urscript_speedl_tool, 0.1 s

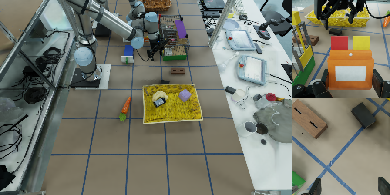R 83 859 846, 18 96 -21, -74 -1 -67, 88. L 8 847 1048, 22 42 -88, -97 0 -25, 66. Camera 979, 0 87 50, 100 0 0

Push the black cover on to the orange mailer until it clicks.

speedl(in_tool([0.143, -0.019, 0.184, -0.65, 0.57, 1.22]), a=5) # right
rq_move(0) # right
speedl(in_tool([0.000, 0.000, 0.000, 0.00, 0.00, 0.00]), a=5) # left
rq_move(179) # left
